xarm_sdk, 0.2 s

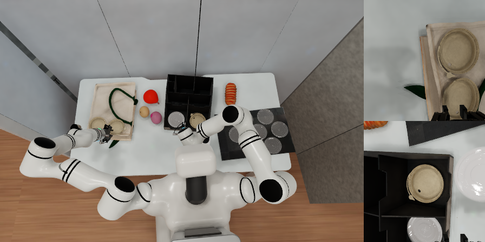R 333 29 105, 39 6 -92, -92 9 -38, 23. L 332 404 120, 34 -7 -94, 92 -19 34, 23. Camera -40 37 1278, 34 0 -94, -4 -100 -1
right.set_servo_cartesian([332.7, 29.2, 105.2, -157.6, 5.1, -93.3])
right.set_gripper_position(303)
left.set_servo_cartesian([331.6, 404.0, 120.0, 159.9, 0.2, 78.3])
left.set_gripper_position(314)

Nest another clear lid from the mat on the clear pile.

right.set_servo_cartesian([330.3, -6.8, 103.2, -158.6, 4.7, -93.9])
right.set_gripper_position(315)
left.set_servo_cartesian([331.6, 404.0, 119.9, 159.9, 0.2, 78.4])
left.set_gripper_position(311)
